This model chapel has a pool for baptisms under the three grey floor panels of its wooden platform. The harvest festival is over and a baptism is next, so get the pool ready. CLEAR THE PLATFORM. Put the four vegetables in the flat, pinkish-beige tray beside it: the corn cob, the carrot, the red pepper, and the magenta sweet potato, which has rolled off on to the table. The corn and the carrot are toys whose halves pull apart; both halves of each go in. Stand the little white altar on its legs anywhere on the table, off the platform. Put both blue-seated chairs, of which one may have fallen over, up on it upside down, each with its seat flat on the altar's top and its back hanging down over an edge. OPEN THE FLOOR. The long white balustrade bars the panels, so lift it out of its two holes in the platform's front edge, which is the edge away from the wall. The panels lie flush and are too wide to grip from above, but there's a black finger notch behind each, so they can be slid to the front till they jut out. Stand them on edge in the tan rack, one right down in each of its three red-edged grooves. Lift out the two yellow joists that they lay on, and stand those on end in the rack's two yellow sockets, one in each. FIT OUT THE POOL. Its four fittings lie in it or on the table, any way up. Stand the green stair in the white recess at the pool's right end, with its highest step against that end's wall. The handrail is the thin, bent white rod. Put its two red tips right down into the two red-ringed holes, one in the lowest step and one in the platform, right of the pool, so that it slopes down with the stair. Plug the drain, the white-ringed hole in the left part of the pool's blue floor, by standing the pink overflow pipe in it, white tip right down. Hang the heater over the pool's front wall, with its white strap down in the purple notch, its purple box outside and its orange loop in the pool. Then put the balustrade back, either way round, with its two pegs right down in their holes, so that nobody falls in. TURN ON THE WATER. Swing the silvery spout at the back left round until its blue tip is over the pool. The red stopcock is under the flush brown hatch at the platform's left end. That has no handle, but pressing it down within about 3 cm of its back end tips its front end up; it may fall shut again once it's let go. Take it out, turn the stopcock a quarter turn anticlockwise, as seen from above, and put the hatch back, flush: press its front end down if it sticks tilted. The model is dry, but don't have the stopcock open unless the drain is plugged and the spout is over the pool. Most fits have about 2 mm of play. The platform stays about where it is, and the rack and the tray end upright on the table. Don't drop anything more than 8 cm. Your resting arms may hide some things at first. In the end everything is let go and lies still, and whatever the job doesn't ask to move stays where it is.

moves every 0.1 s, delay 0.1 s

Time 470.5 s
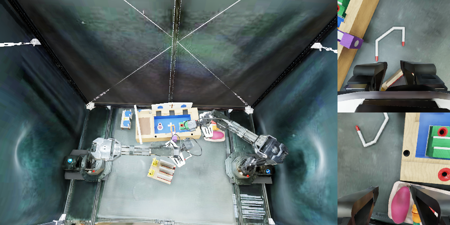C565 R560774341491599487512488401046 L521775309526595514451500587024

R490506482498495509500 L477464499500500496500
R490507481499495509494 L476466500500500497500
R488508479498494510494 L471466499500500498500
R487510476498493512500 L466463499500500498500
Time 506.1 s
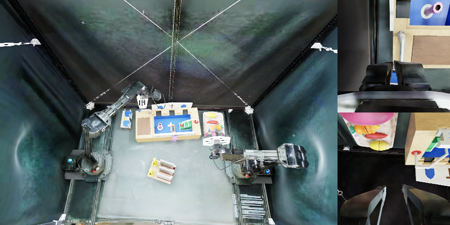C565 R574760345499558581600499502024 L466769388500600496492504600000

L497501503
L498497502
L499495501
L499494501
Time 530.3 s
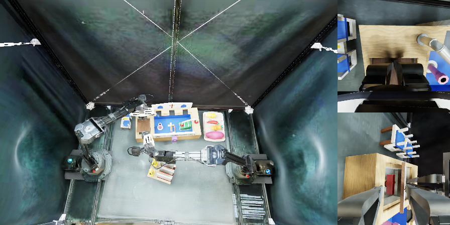C565 R467782344458554573507582443033 L467788371504600503400504492000

R502478506501501504500 L500507496
R501478506500501504500 L500507496
R502479506501501504500 L500506497
R501478506500501504500 L500506497
R502478507501501504500 L500507496
R502478507501501504500 L500507496
R501479507501501504500 L500507496
R501478506500502504500 L500506497
R501478506500502504500 L500507497
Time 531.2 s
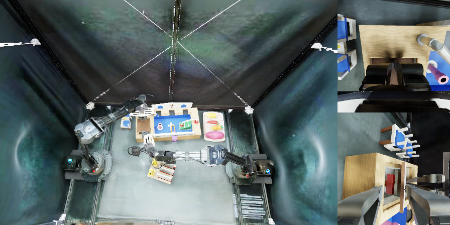C565 R467782344458554573507582443033 L467788371504600503400504492000

R501479506500502504500 L500507496
R501478506501501504500 L500507496
R501478505501501504500 L500507496
R501479506501501504500 L500506497
R500500500500500500500 L500506497
L500507496
R500498500 L500507496
R500498500 L500507496
R500492502500500502500 L500506497
R501482505500501503500 L500506497
R501476506501501505500 L500507496
R501477506501501504500 L500507496
R501478506500501504500 L500507496
R501479506500502504500 L500506497
R501478506500502504500 L500506497
R501479506501501504500 L500507496
R501478506501501504500 L500507496
R500478506501501504500 L500507496
R501478506500501504500 L500506497
R501479506500501504500 L500506497
R501479506501501504500 L500507497
R500478506501501504500 L500507496
R500478506501501504500 L500507496
R501479505501501504500 L500507496
R501479505501501504500 L500507496
R500500500500500500500 L500506497
L500506497
L500507496
R500498501 L500507496
R500492502500501502500 L500507496
R500482504500501503500 L500506497
R500476505501501505500 L500506497
R500478505500501504500 L500507496
R500478505500501504500 L500507496
R501479505500501504500 L500507496
R501478506501501504500 L500506497
R501478506501501504500 L500506497
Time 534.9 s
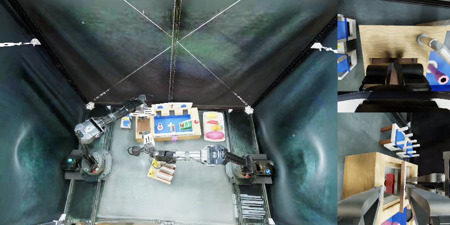C565 R468782344458554573507582443033 L467788371504600503400504492000

R500479506501501504500 L500507496
R501479506501501504500 L500507496
R500478505501501504500 L500507497
R500479506501501504500 L500506497
R500478505501501504500 L500507496
R500478505501501504500 L500507496
R500478505500501504500 L500507496
R500478505500501504500 L500507496
R500479505501501504500 L500506497
R500500500500500500500 L500506497
L500507496
L500507496
L500507496
R498489497501501502500 L500507497
R497480493501501504500 L500506497
R492475490501501504500 L500507496
R486468490501500506500 L500507496
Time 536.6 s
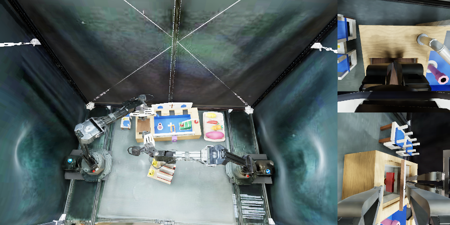C565 R468782344459554573506582443033 L467788371504600503400504492000

R483473492501500505500 L500507496
R484482497500500503500 L500506497
R486486499 L500506497
R492491500 L500507496
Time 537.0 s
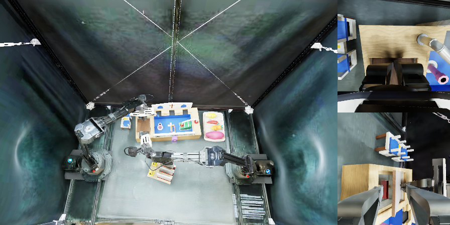C565 R463777342458553574504582443033 L467788371504600503400504492000

R495493501 L500507496
R497495502 L500507496
R497496502 L500506497
R498495502 L500506497
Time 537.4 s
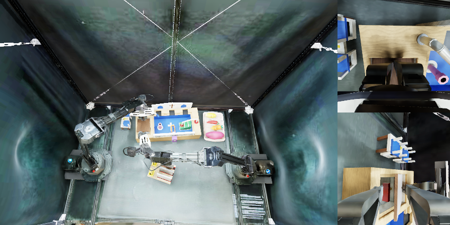C565 R462778342458554573504582443033 L467788371504600503400504492000

R499495503501500502505 L500507496
R499493503 L500507496
R500495503 L500507496
R501494503 L500506497
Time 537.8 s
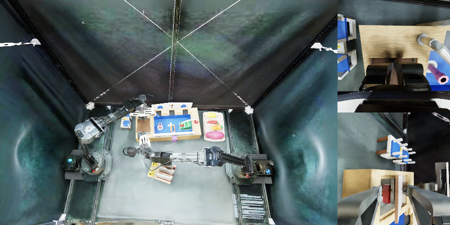C565 R462779342457553573504582443037 L467788371504600503400504492000

R500493503 L500506497
R500493503 L500507496
R500493503 L500507496
R500493503 L500507496
R500493503 L500506497
R500493503 L500506497
R500493502 L500507496
R501494502 L500507496
R501494502 L500507496
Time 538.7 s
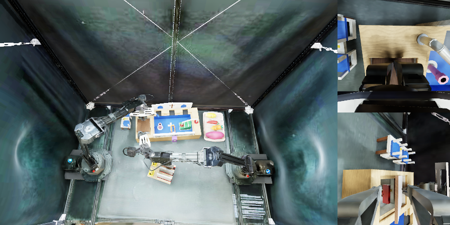C565 R461779342457553573504582443037 L467788371504600503400504492000

R504494509500502500500 L500507496
R506495517500503500500 L500506497
R508495521501503499500 L500506497
R508495520501503499500 L500507496
R507495516 L500507496
R504495509 L500507496
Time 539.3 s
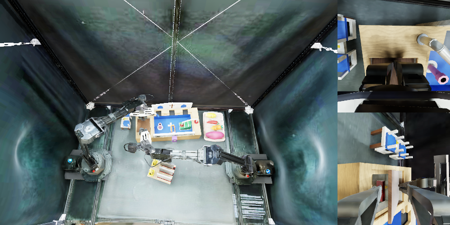C565 R464779348461553575502582443037 L467788371504600503400504492000

R503495507500501499500 L500506497
R503493507 L500506497
R503492508 L500507496
R503492509501501500500 L500507496
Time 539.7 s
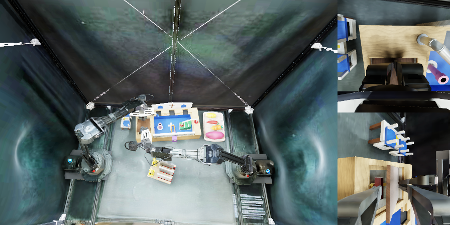C565 R465780351462554575503582443037 L467788371504600503400504492000

R503493510 L500507496
R502492506 L500506497
R501492504 L500506497
R501492501 L500507496
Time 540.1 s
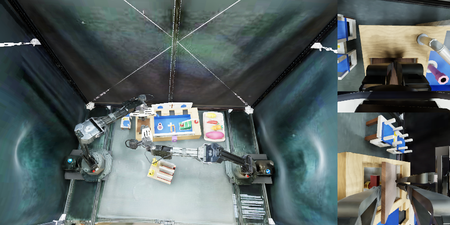C565 R466780353464554576503582443037 L467788371504600503400504492000

R500493501 L500507496
R500493501 L500507496
R500493501 L500506497
R500493501 L500506497
R500493500 L500507496
R500493501 L500507496
R500492500 L500507496
R500493501 L500506497
R500493501 L500506497
R500493501 L500507496
R500492501 L500507496
R500493501 L500507496
R500493501 L500506497
R500493501500501501463 L500506497
R500493499500501501463 L500507496
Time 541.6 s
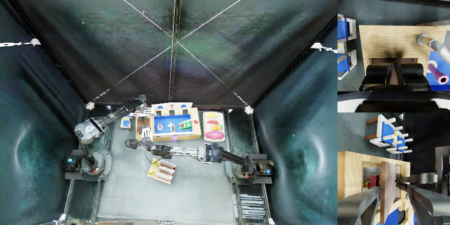C565 R466780353464554576504582443031 L467788371504600504400504491000

R500493501500501501477 L500508496
R499492501500500502495 L500508496498501502500
R499494501500500501495 L500508495498501502500
R499494500500500501495 L500508496
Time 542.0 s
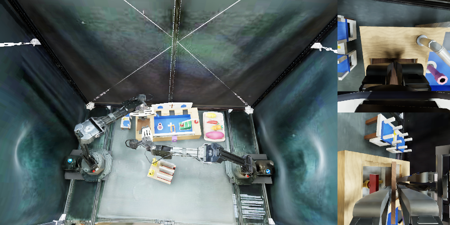C565 R466780353464554576503582443006 L467788372504600504400505491000

R499495500 L500494497498501502500
R499494500 L500480500
R499495500 L500469501498501502500
R499496500 L503459505
R499496500 L503455508
